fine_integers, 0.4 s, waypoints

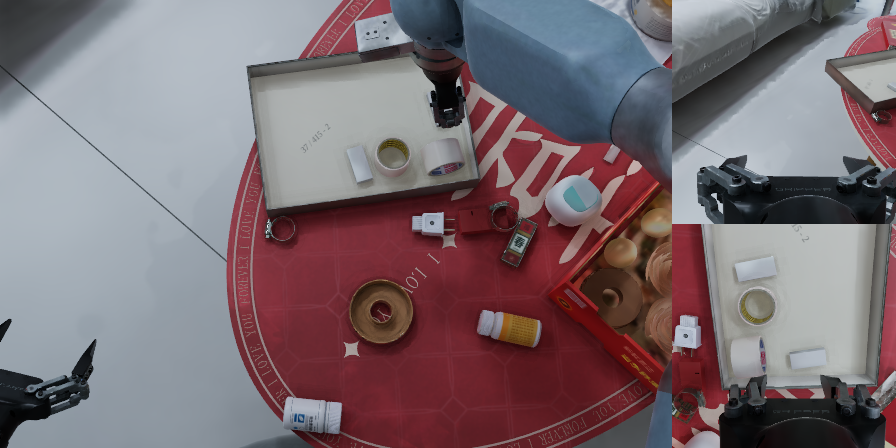R 589 -150 83, 2 -16 -99, 100 9 1, 59. L 299 330 129, 77 -22 -59, -25 -97 3, 104. Camera 163 4 1101, 25 -1 -97, -2 -100 0
58883,-14955,8311,20274,22267,-1545,5943,29894,32980,12918,26639,-3244,13377,10360

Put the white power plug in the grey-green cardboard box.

52597,-14757,8561,21720,22652,75,5033,29894,32980,12918,26639,-3244,13377,10360
